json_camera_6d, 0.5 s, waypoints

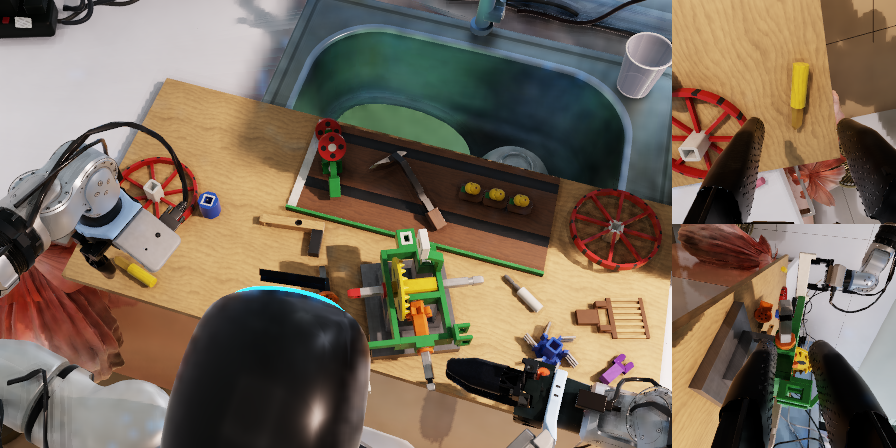R 129 156 778, -92 -21 33, -21 -45 -87, 23. L -251 33 875, 1 48 88, -53 75 -40, 49. Camera 860, 0 -47 -88
{"right": {"position": [0.129, 0.156, 0.778], "rotation": [-0.337, 0.865, -0.370, -0.210, -0.453, -0.866], "gripper": 0.023}, "left": {"position": [-0.251, 0.033, 0.875], "rotation": [0.848, 0.462, -0.259, -0.530, 0.746, -0.404], "gripper": 0.049}}

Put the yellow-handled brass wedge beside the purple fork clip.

{"right": {"position": [0.129, 0.156, 0.778], "rotation": [-0.339, 0.865, -0.370, -0.210, -0.453, -0.867], "gripper": 0.024}, "left": {"position": [-0.250, 0.056, 0.912], "rotation": [0.842, 0.478, -0.250, -0.540, 0.736, -0.410], "gripper": 0.035}}
